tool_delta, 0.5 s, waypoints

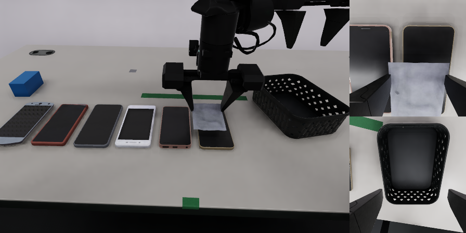R 278 133 449, 3 99 -14, 98 -1 20, 79. L 72 251 380, 0 100 8, 100 0 -2, 63. Camera 302, 0 59 81, 100 -1 0

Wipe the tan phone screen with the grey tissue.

R500500500500500500501 L493513505500500500496
